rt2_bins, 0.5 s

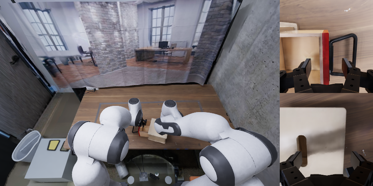R 406 -119 132, -1 0 -100, -28 -96 0, 79. L 453 78 99, -2 -8 -100, 18 98 -8, 51. Camera -57 46 1089, 66 2 -75, -1 -100 -3

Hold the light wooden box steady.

0 128 128 120 128 128 128 18 128 128 124 128 128 128 102
